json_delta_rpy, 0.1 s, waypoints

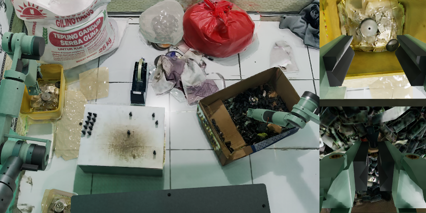R 526 -365 39, 45 10 -89, 18 96 20, 9. L 647 444 162, 12 6 -99, 99 -3 11, 45. Camera 13 37 1355, 40 -2 -92, -6 -100 0

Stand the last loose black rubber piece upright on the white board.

{"right": {"position": {"x": -0.1, "y": -1.3, "z": 5.7}, "rotation": {"roll": -0.4, "pitch": 0.0, "yaw": -0.1}, "grip": 0.06}, "left": {"position": {"x": 0.6, "y": -0.1, "z": 0.6}, "rotation": {"roll": -0.5, "pitch": -0.1, "yaw": -0.2}, "grip": 0.62}}
